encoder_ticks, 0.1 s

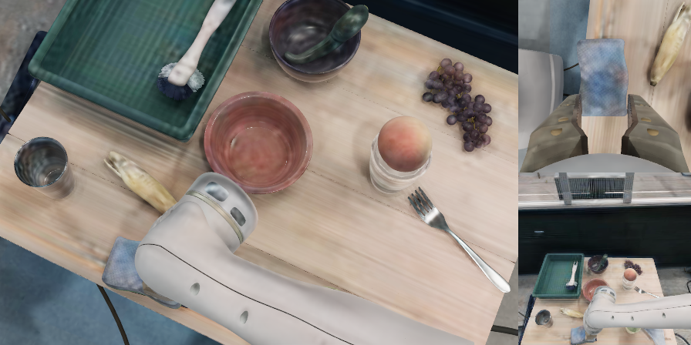R joints -29 47 88 113 -42 57 -20, 337 73 118, -3 26 -97, 99 10 0, 53. Camera 208 -121 1101, 29 13 -95, 41 -91 0
1721,2581,3054,3334,1572,2700,1825,53

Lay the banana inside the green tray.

1786,2594,3028,3276,1532,2694,1937,52
